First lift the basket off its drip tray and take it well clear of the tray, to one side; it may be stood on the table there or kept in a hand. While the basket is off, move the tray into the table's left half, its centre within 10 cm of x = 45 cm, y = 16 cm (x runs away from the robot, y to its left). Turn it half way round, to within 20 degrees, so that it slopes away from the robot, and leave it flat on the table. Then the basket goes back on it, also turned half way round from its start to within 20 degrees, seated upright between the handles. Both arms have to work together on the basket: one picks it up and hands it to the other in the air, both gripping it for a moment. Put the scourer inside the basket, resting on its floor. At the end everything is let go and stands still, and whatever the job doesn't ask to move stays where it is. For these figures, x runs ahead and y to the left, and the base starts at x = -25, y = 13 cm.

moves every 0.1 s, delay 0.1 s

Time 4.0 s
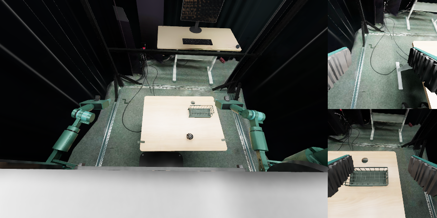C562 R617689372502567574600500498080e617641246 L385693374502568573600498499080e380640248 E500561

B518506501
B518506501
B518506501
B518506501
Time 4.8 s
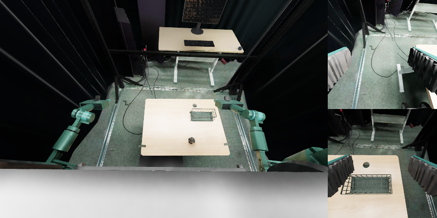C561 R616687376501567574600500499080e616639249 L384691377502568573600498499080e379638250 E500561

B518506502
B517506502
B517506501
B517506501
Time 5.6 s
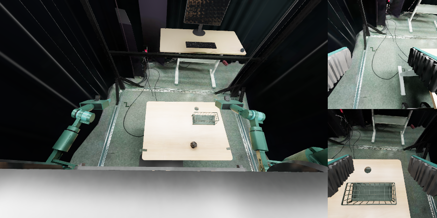C561 R618688378501567574600500499080e620640251 L386692377502568573600498500080e382640251 E500561

B518507502
B518506502
B518506501
B513505501
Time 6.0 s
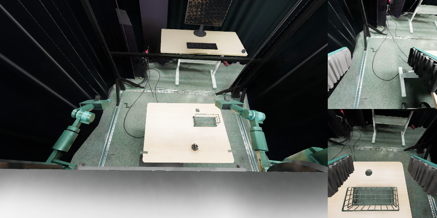C561 R618687375501567574600500499080e620639248 L386691374502568573600498500080e383639248 E500561

B508503501
hold
hold
hold
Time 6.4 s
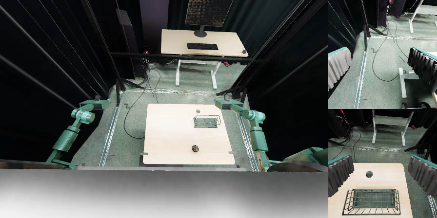C561 R618686374501567574600500499080e619638248 L386690373502568573600498500080e382638247 E500561

hold
R497504500499500501500e499500502
R489515501495500502500e496500509
R478529501491500504500e493499518
R467539499487500506500e489498525
R459545497484500507500e486497531
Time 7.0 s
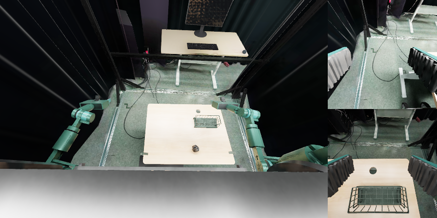C561 R609698374497576565600506498080e616637255 L386690373502568573600498500080e382638247 E500561

R452546493482499506500e484494537
R451545488480498503500e483492540
R453541483479498501500e482488543
R459534480479498498500e482485543
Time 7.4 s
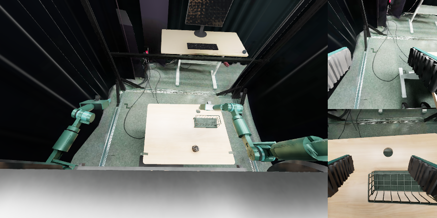C561 R589718368491591540599511497080e609634270 L386690373502568573600498500080e382638247 E500561

R469525478480497495500e482483542
R480517477482497493500e483482538
R490511479484498491500e485481534
R499505483487499490500e487481530
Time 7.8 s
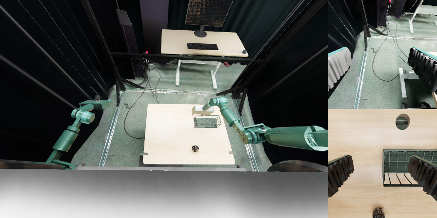C561 R580728357500599511600500498080e603627286 L386690373502568573600498500080e382638247 E500561

R505500487491499491500e490484523
R506497492494499493500e493488516
R504498496496500495500e495492511
R502499499e498496505
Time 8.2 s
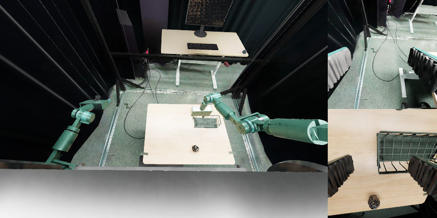C561 R582728352511599500599489499080e599622294 L386690373502568573600498500080e382638247 E500561

hold
hold
hold
hold
R499504500500500500460
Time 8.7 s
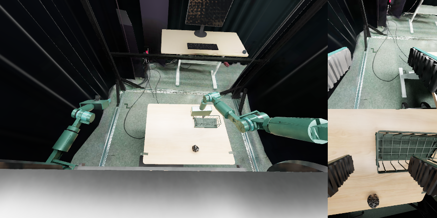C561 R582728353511599500599489499080e598621296 L386690373502568573600498500080e382638247 E500561

R498508501500501501460
R498508502501501501465
R498508501500501500477
R498508501500501500488
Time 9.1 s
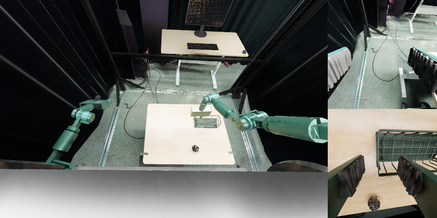C561 R582732352511599499599489498040e596619298 L386690373502568573600498500080e382638247 E500561

R498508502
R498508502
R498504500
R499503502
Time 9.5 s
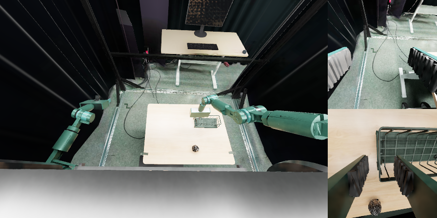C561 R581735353511599500599489497036e593614304 L386690373502568573600498500080e382638247 E500561

R501507500
R501507499
R500507500
R500506500
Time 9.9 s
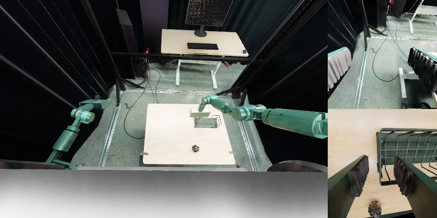C561 R582736354511599501599489497036e591612306 L385689373501568573600498500080e382638247 E500561

R500507501
R500506500
R500506500
R500505500 L500498500
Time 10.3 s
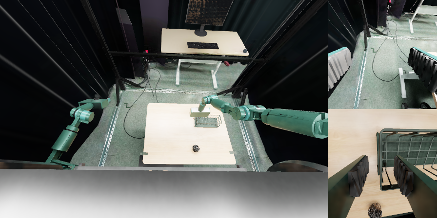C561 R583736354511599501599489497036e592612307 L387688375502568573600498500080e383638249 E500561

R500504500 L500498500
R500505500
R500505500
R500505500
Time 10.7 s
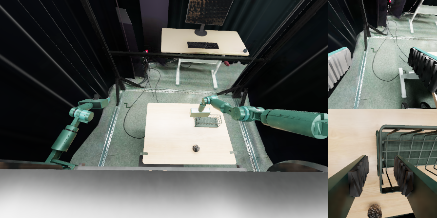C562 R582738353511599500599489497036e591614305 L386688373502568573600498500080e382640247 E500561

R500505501
R500505500
R500506500
R500504500
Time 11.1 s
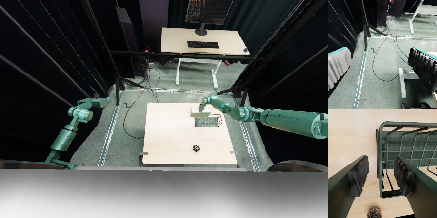C562 R582738353511599500599489497036e590614305 L386686373502568573600498500080e381639247 E500561

R500502501
hold
hold
hold
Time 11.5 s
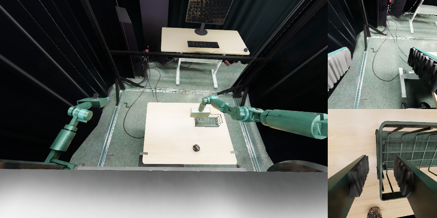C561 R581737354511599500599489497036e588613306 L384684374502568573600498500080e379638248 E500561

hold
hold
hold
R500501500500500500464
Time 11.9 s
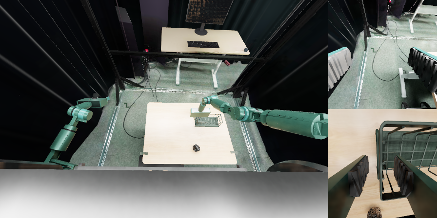C561 R581737354511599500599489497036e588613306 L384684374502568573600498500080e379638248 E500561

R500501500500500500464
R500501500500500500474
R500501500500500500485
R500501500500501500494
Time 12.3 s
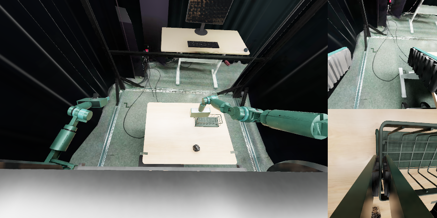C561 R581737354511599500599489498006e588613306 L384684374502568573600498500080e379638248 E500561

R500501500500501500494
R500501500500501500494
R500497500
R500493500
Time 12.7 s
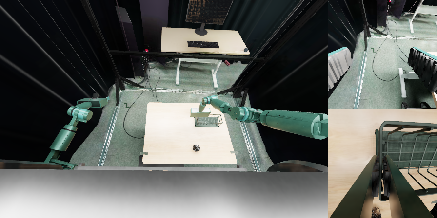C561 R581737354511599500599489497006e588612306 L384684374502568573600498500080e379637248 E500561

R500486499
R500481500
R500473501
R506471504500500499494
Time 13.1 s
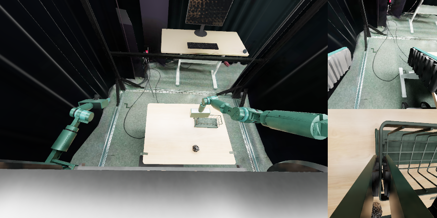C561 R582734353511599499599489496006e592614304 L386687374502568573600498500080e382637249 E500561

R500479500500499500494 L500504499
R495481497e515521476 L500507499
R498476497e516515482 L500507500
R502485500 L500505500
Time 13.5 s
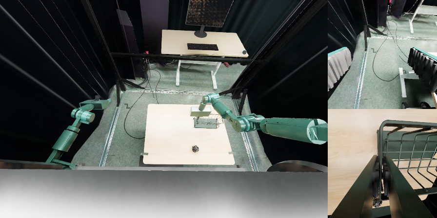C561 R581727354510599500599490496006e595621296 L386691375502568573600498499080e382638250 E500561

R502497499 L501502500
hold
hold
hold
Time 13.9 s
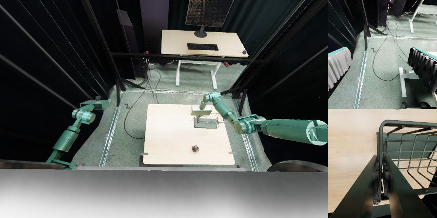C561 R582727353511599499599489496006e596623294 L386691375502568573600498499080e382638249 E500561

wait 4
R497498498500496500494
R494498495500492500494
R493499493500487500494
R494498492500482500494
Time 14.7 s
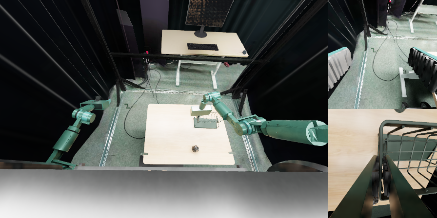C561 R580725353511599501599489508006e597624292 L386691375502568573600498499080e382638249 E500561

R494499492500481500494
R494499492500482500494
R494498493500482500494
R494499493500482500494
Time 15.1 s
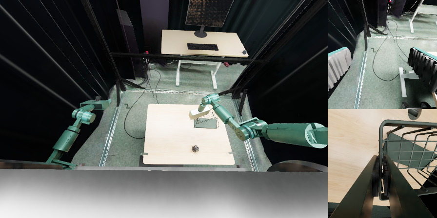C561 R577725349510599504593489536006e600627288 L386691375502568573600498499080e382638249 E500561

R494499493500482500494
R494498493500482500494
R494498493500482500494
R494499493500482500494
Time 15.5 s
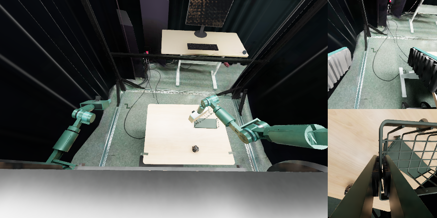C561 R574724347508599507579490561006e603628285 L386691375502568573600498499080e382638249 E500561

R495499494500482500494
R495498494500482500494
R494498494500481500494
R494499494500481500494
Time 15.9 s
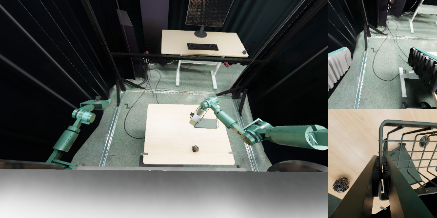C561 R571724344506599508558490581006e606629284 L386691375502568573600498499080e382638249 E500561

R495498494500482499494
R495498494500482500494
R494498494500482500494
R495499494500482500494
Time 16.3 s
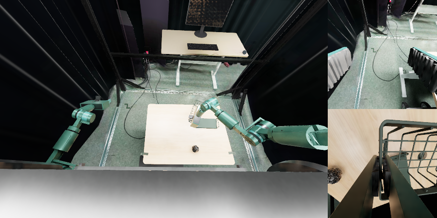C561 R569723341504599510533490594006e610629284 L386691375502568573600498499080e382638249 E500561

R495499495500482500494
R495498495500482500494
R494498495500482500494
R495498495500482500494
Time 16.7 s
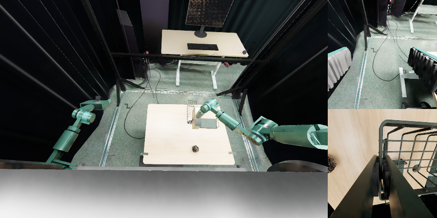C561 R566723339501600510505490599006e613628284 L386691375502568573600498499080e382638249 E500561

R495498495500482500494
R495498496500482500494
R495498496500482500494
R495498495500482500494
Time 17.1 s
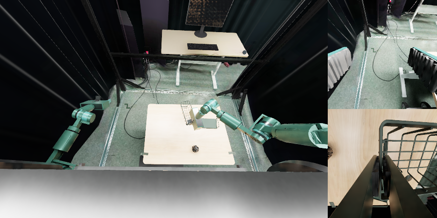C561 R564722337498600510477490597006e616627286 L386691375502568573600498499080e382638249 E500561

R496498495500481500494
R496499496500482500494
R497499498500490500494
R497498498500490500494
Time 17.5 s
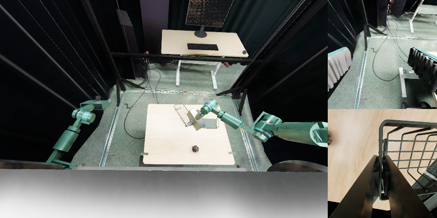C561 R562722335496600509454490588006e618626287 L386691375502568573600498499080e382638249 E500561

R497499497500486500494
R498499498500490500494
R498499498500490500494
R497499497500487500494
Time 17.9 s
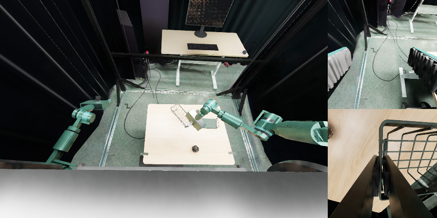C561 R561722334494600507438491578006e618625289 L386691375502568573600498499080e382638249 E500561

R497498498500489500494
R498498498500489500494
R497499497500486500494
R497499498500489500494
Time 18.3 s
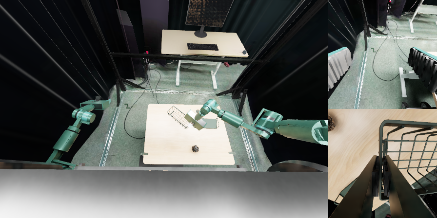C561 R559722333493600506424491565006e619624290 L386691375502568573600498499080e382638249 E500561

R497498498500488501494
R497499497500485501494
R499499499500490500494
R498499499500488500494
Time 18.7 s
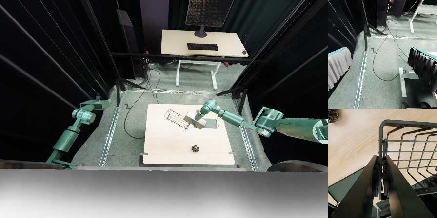C561 R558721332491600504414490550006e620622292 L386691375502568573600498499080e382638249 E500561

R497499497500483500494
R498498497500482500494
R498499498500482500494
R498499500500482500494
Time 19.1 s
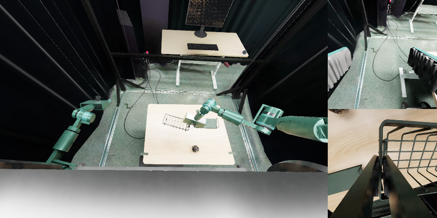C561 R558721331491600502403491524006e620621294 L386691375502568573600498499080e382638249 E500561

R499499500500482500494
R500499500500486500494
R500499500500490500494
R500499500500495500494
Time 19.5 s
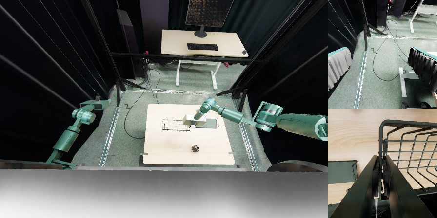C561 R558721331491600499400491502006e620619296 L386691375502568573600498499080e382638249 E500561

hold
hold
hold
L506502500499500499500e501499501
L526507499497501496500e505500504
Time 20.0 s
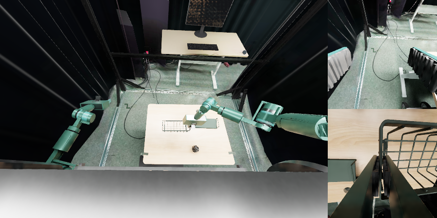C561 R558721331491600499400491501006e620619297 L387692375502568573600497500080e383638250 E500561

L552513497495503492500e511500508
L575517493492504490500e516500512
L592518487490505489500e520499516
L605517480488506489500e524498519
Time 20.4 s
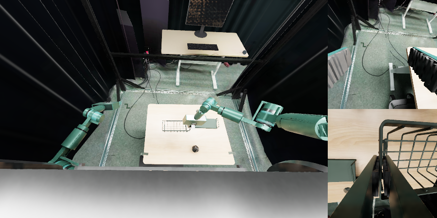C561 R558721331491600499400491501006e620619297 L417699372516575564598483496080e389638255 E500561

L609516472486506490500e528497522
L610512465486506492500e531495523
L604509458486505495500e533493523
L593506454487505499500e533491523
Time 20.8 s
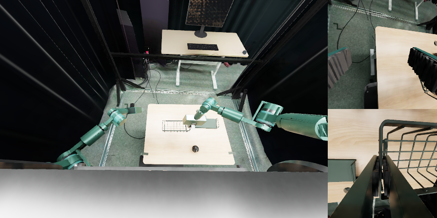C561 R558721331491600499400491501006e620619297 L463705355530585545595470494080e402636264 E500561

L579503454488504502500e534489522
L564501457491503505500e534487520
L550499462494502507500e532486517
L537498469497500508500e529486515
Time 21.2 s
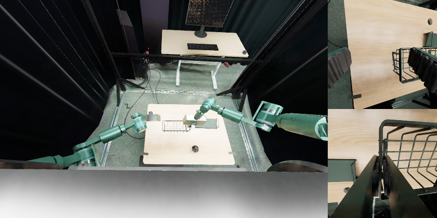C561 R558721331491600499400491501006e620619297 L492707336525592530597476495080e415631272 E500561

L526496478500499508500e526486513
L517495484501499508500e523487510
L511495490502498507500e519489507
L507495495503498505500e514491505
